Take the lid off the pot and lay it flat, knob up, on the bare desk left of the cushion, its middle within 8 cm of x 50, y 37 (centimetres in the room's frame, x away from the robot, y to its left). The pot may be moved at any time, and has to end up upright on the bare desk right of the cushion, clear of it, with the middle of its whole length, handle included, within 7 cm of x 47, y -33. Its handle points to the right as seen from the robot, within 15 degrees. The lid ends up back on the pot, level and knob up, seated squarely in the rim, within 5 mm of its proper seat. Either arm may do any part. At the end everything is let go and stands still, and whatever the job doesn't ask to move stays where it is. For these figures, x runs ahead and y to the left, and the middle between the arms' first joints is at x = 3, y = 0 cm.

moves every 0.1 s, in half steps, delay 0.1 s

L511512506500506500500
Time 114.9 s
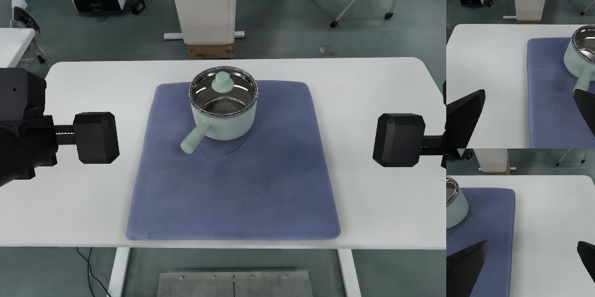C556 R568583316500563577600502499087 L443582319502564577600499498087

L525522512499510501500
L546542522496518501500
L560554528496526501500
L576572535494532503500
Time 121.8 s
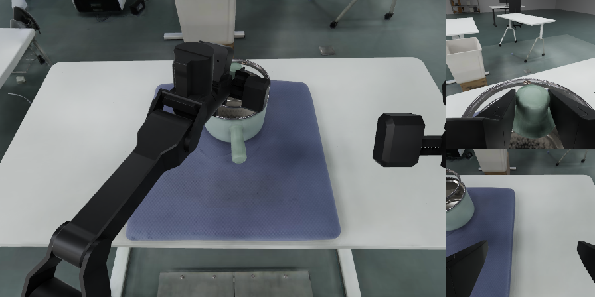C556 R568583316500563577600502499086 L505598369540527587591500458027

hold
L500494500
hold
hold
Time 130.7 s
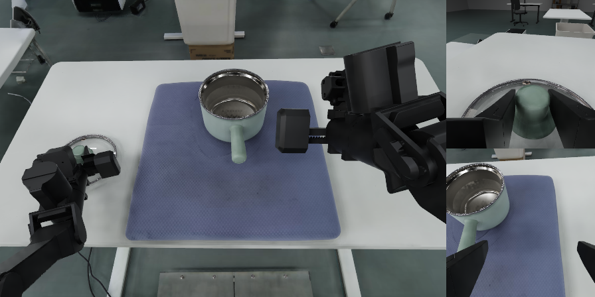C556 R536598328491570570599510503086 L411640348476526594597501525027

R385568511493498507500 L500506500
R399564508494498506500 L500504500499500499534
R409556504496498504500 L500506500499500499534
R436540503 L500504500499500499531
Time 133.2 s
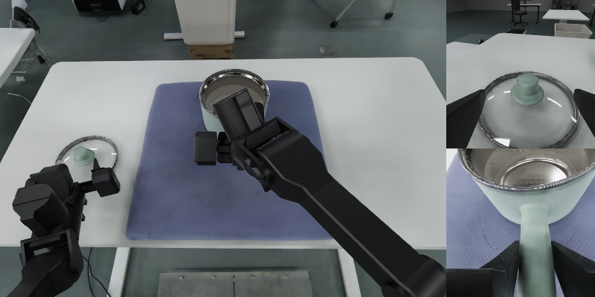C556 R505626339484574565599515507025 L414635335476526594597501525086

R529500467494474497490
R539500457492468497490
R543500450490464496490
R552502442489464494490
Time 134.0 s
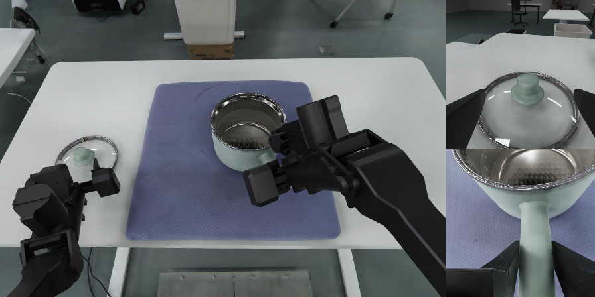C556 R523626319464583544589515544025 L414635335476526594597501525086

R561502433489478491490
R561504433489482491490
R563504433490484493490
R556506440490486493490
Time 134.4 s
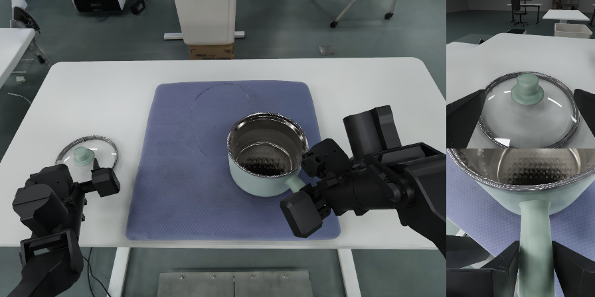C556 R536626306463587532582515555025 L414635335476526593597501525086

R549504447492488494490
R535504461493492496490
R526502472494494497490
R513500487499496499528
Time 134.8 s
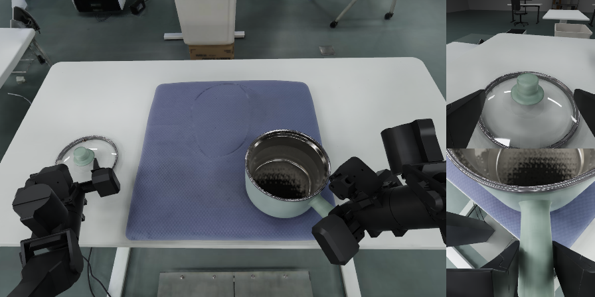C556 R545626296464590524578516560025 L414635335476526593597501525086

R501498496500500500528
R499500499500500500526
R499498499500500500505
R500482500503500500500
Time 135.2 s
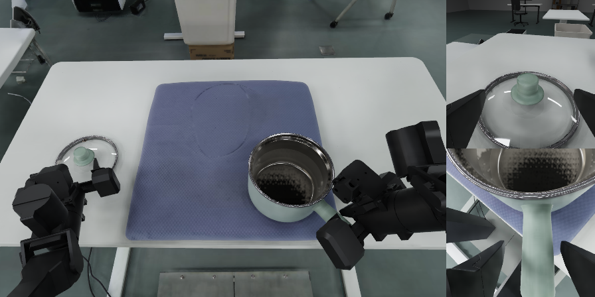C556 R546626295464590523578516561053 L414635335476526593597501525086

R499464501506500503500
R497438503508504503500
R494420503511506503500
R452436519513518502500
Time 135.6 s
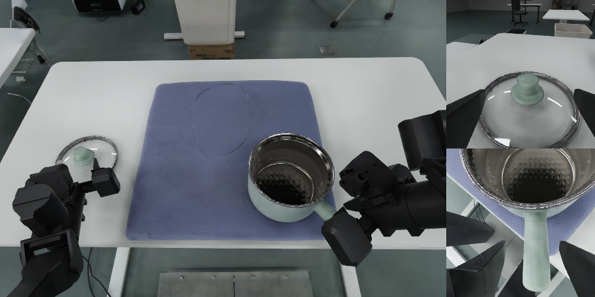C556 R545617296463589528578514560052 L414635335476526593597501525086

R416464534511530497500
R395490543509538494500
R393498545507540493500
R405500539506536494500
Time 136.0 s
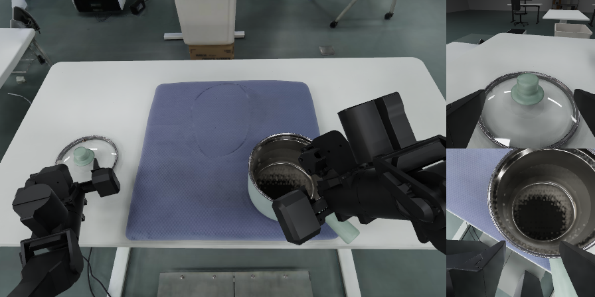C556 R529611302473588540589507544052 L414635335476526593597501525086

R417500532504532496500
R444500523503522497500
R460500516503514497500
R481500510501508499500
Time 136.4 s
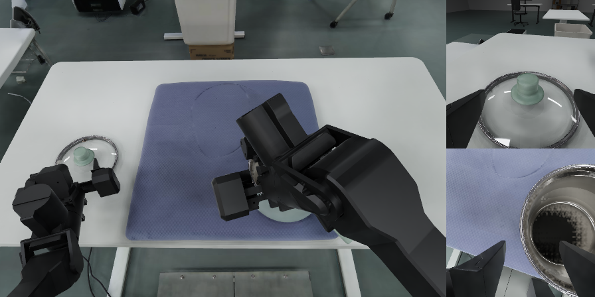C556 R514611308485587547596502527052 L414635335476526593597501525086

R494500503
hold
hold
hold
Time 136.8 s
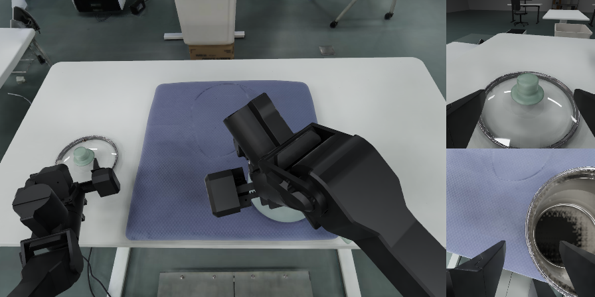C556 R513612309487587547597501524052 L414635335476526593597501525086

hold
R498516507493500498487
R496530513486500497487
R495544521485500495500
R493554524487498496500
R494548523494498497500
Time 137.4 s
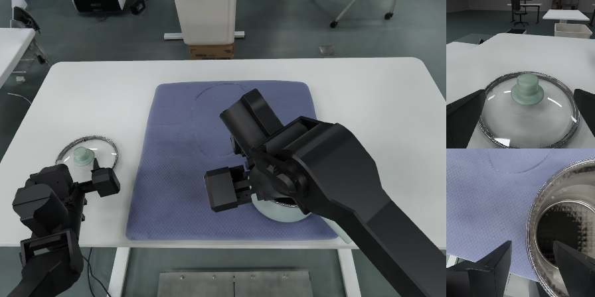C556 R512618312489591540597501524038 L414635335476526593597501525086

R495538518
R498520510500500500462
R500508503500500500462
R501500501500502500478
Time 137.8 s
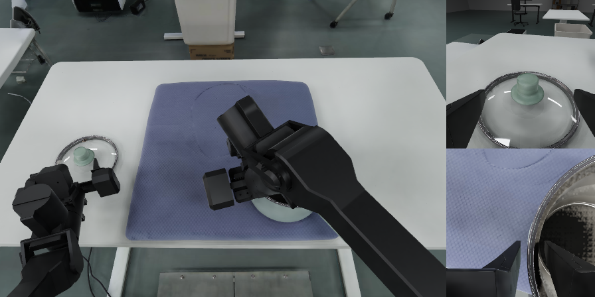C556 R511624315489592539597501525016 L414635335476526593597501525086

R500500500500500500490
R500500500500500500490
R500502500500500500490
R501490501
R500480500501500496490
R500466500502500493490
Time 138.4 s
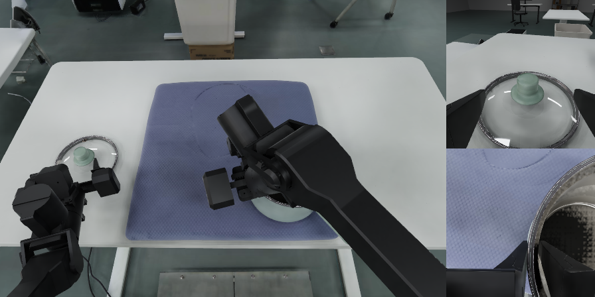C556 R511624315490592538597501525010 L414635335476526593597501525086

R499458499503500494491
R500464500501500496491
R501472501503500497491
R500486500
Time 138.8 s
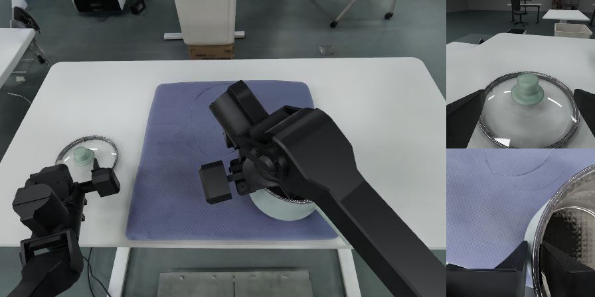C556 R511618315493592539597497525010 L414635335476526593597501525086

R500492500
R500494500
R500496500
hold
R501496501
R501496501
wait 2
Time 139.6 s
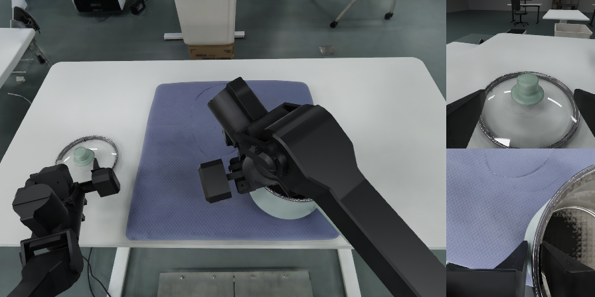C556 R511617315493592539597496525010 L414635335476526593597501525086

hold
hold
R514502500500494497491 L495510515500500500474
R530502499500488497491 L491518531501500499474
R554502498501480496491 L486524546501500499488
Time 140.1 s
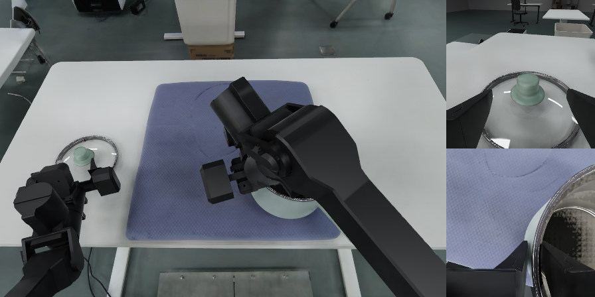C556 R513617315493592539596496528010 L414637337476526593597501525062

R568504498501472496491 L483526555500500500508
R585504499501466496491 L486520549
R596504499503462494491 L491510539
R599502496504460496491 L495504521500500500460
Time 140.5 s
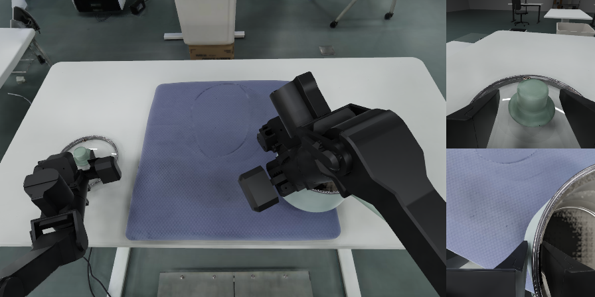C556 R527617314486592538588494546010 L411641346476526593597500525058

R600504498503460494491 L498502507500500500460
R598504497503460494491 L500500500500500500460
R598504497503460494491 L500502500500500500472
R598504497503458494491 L500502500500502500474
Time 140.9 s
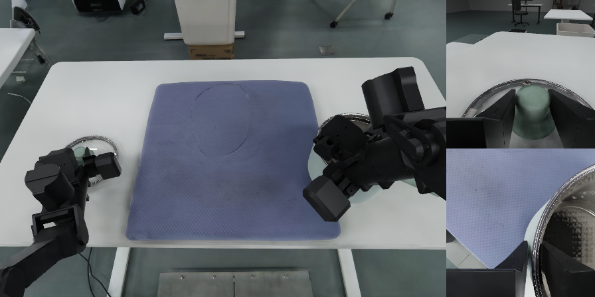C556 R548617314478591535572491569010 L410641348475526594597501525027

R599502496503458494491 L500502500500500500474
R591518499503462497491 L500488500500500500474
R581532500503466497491 L501476499
R548558501501480499491 L500454500
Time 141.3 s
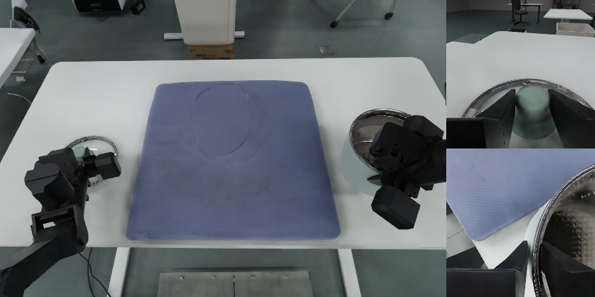C556 R567619313471591530551489585010 L410641348476527593597501525027

R520570500501492499491 L500434500
R500570500 L499428501
R500558500 L499430501
R501542501 L499446501
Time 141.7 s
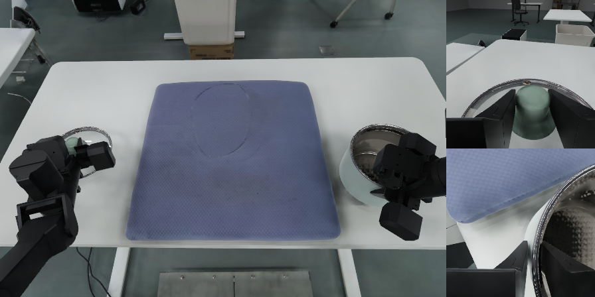C556 R572633313469591528545488588010 L410629348476527593597500525027

R500532500 L500458500
R499514501 L500478500
R499504501 L500486500
R500502500499500501529 L499492501
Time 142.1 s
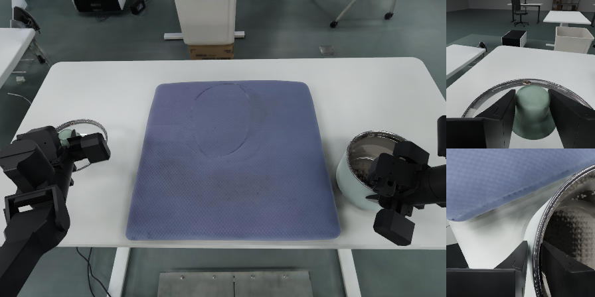C556 R572637313470591529545487588010 L410624348476527593597500525027

R499502499499500501529 L499492501
R499502501499500501525 L500492500
L500494500
L499494501
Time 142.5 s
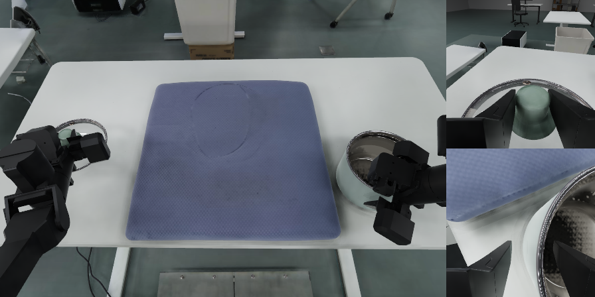C556 R572637313469591529545487588039 L410623348476527593597500525027

hold
hold
hold
hold
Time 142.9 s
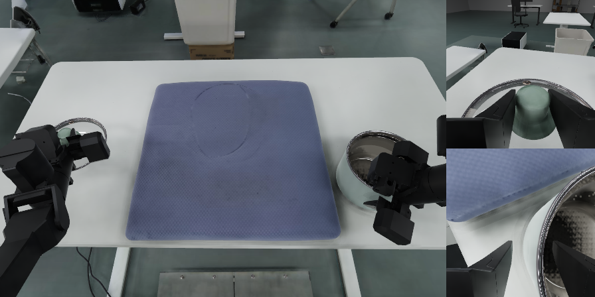C556 R572637313469591529545488588039 L410623349476526593597500525027

R504482493 L518498496500504500490
R510466487 L540496495500510500490
R522438476501504501500 L572492494499518499490
R530418468504508501500 L592488492499522501490
R540426458510532504500 L616484488499526501490
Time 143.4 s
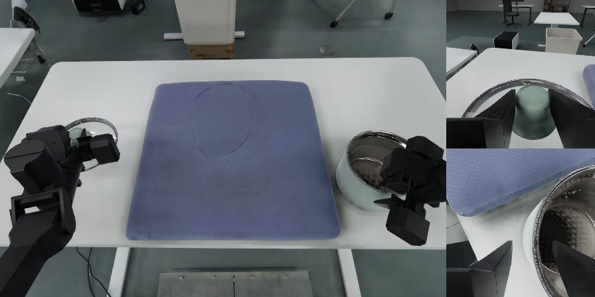C556 R575629310469590529547488587039 L420621348484526595599500517027

R542448454513554507500 L626482487500530500490
R543462453513566510540 L628482485497530500490
R542462454514564512540 L626484484497530500490
R539466451515564513534 L628482485497530500490
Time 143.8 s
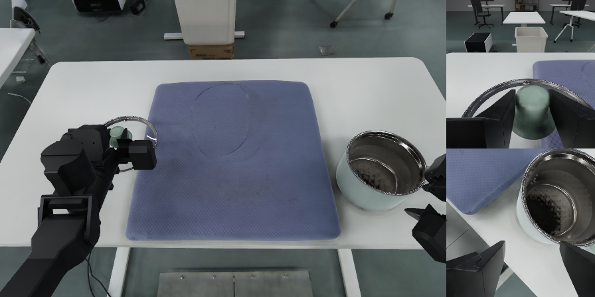C556 R583618301478586546575485564063 L445618345504527596600501496027

R535470450518564513512 L629482487500532500490
R529472450521564516500 L629482487500530500490
R528474448521562516500 L628484485500528500490
R524478447524560516500 L630486485500528500490
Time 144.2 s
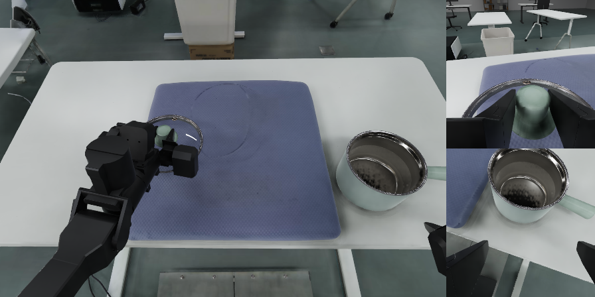C556 R590612291496578562596487523086 L471614342524528593597501474027

R521480447525560517500 L630490485499528499490
R519484454525554517500 L630490485500528500490
R515486458522546515500 L630490485500526500490
R510492470515532510500 L629490487500524500490
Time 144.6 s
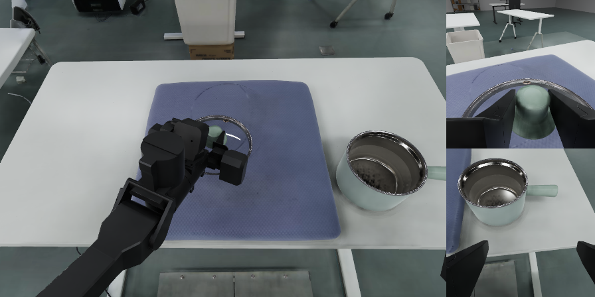C556 R594608281515568572598498482086 L498612339542528586590500456027

R506494480511522506500 L629492487500524500490
R503496492506510503500 L629496484500524500490
R501498496 L630496485501522499490
L629496487501522499490
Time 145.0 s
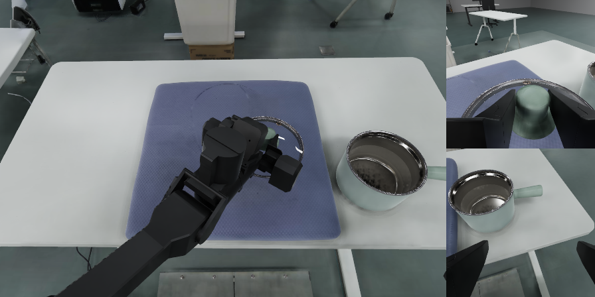C556 R595607278522564574595503469086 L524611336556528578581500441027

L629498487501522499490
L629498484501522499490
L629500484501520499490
L630498485501520499490
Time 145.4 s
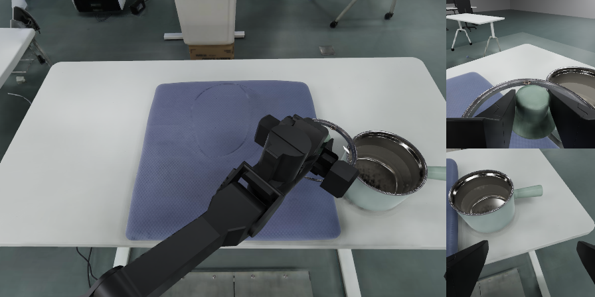C556 R595607278522564574595503469086 L550611333567526569572500430027

L630498485501522499490
L616498485501520499490
L602498488501516499490
L572500491500512500490
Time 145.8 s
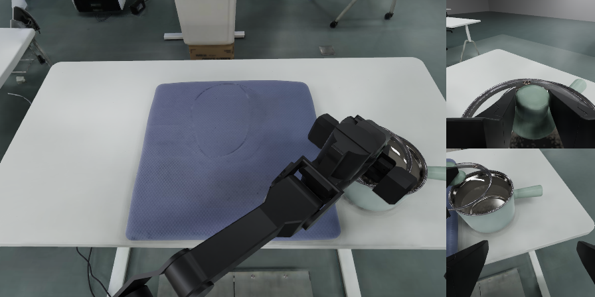C556 R595607278522564574595503469086 L575611330577525559561500421027

L550500494501508501490
L521500499
L507500499
hold
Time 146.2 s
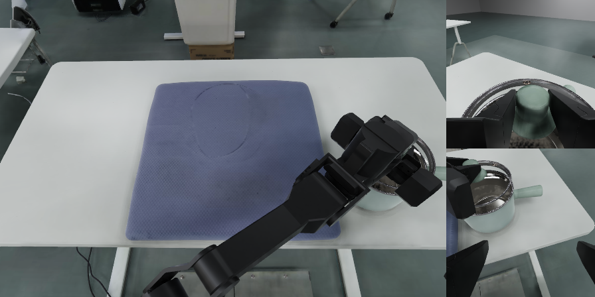C556 R595607278522564574595503469086 L583612329580526555557501418027

hold
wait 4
L503510503
L504520507
L503526506
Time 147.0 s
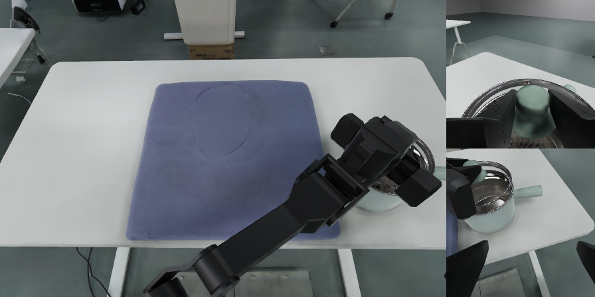C556 R595607278522564574595503469086 L584613329579525555557501418027

L501522501
L500520500
L499520501
L500510500
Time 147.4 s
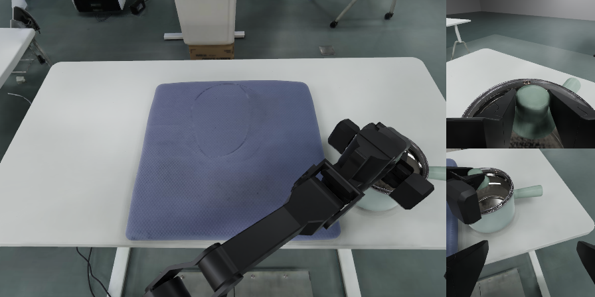C556 R595607278522564574595503469086 L584617330579525555557501418027

L500506500
L500506500
L500504500
L500506500
hold
L500504500
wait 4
L500502500500500500534
L500498500500500500534
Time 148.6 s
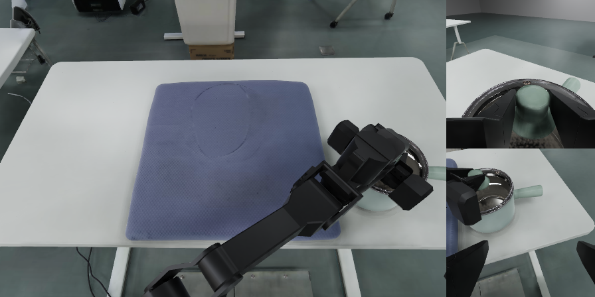C556 R595607278522564574595503469086 L584618329580525555557500418028

L500500500500500500531
L500496500499500499510
L489490488500500500523
L475478483500500500525
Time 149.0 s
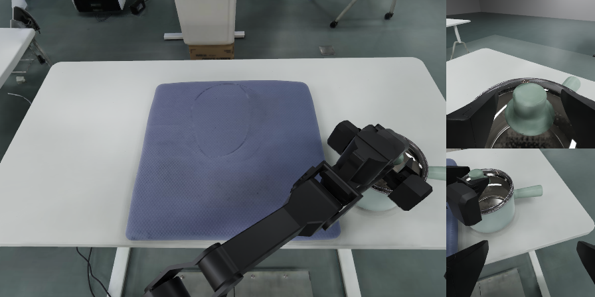C556 R595607278522564574595503469086 L583618329580525555557501418066

L453464465500500500514
L437454455
L432454452
L434452455
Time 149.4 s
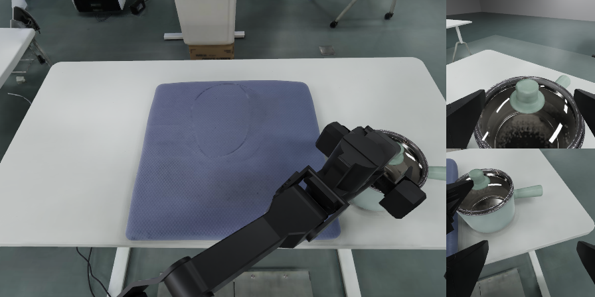C556 R595607278522564574595503469086 L573610322579525555557501418086

L451466464
L465476475
L483488488
L496496496
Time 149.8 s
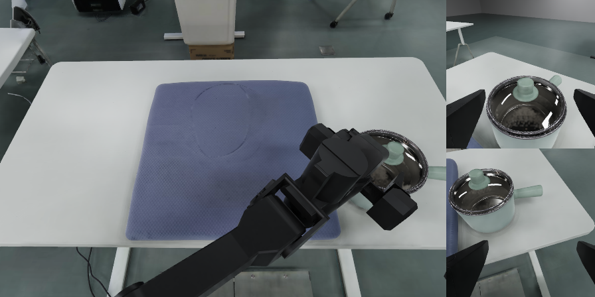C556 R595607278522564574595503469086 L565603316580525555557501418086

hold
hold
hold
hold
